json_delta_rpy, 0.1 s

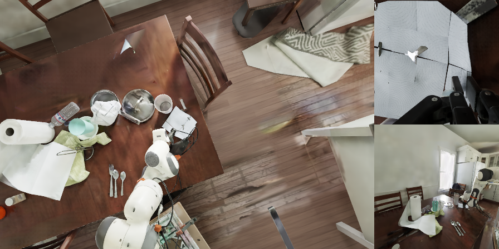R 436 -497 20, 17 -38 -91, -37 83 -42, 9. Camera 380 -548 1429, 4 -3 -100, -56 -83 0

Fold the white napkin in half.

{"arm": {"position": {"x": -1.1, "y": 0.9, "z": 7.0}, "grip": 0.00}}
